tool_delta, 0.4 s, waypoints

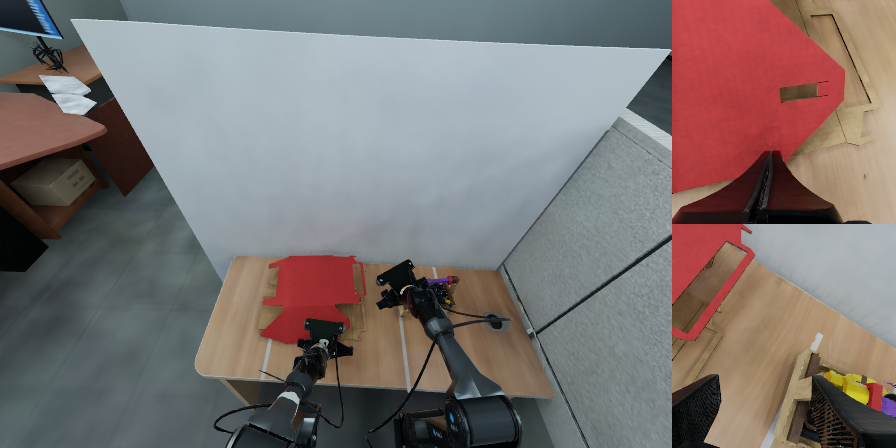R 205 764 448, -9 79 61, 88 -23 42, 59. L 7 880 333, 22 78 59, 97 -14 -19, 0. Camera 924, 2 72 69, 100 -3 0

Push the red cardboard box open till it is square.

R503471509500519531501 L491491502504504491500
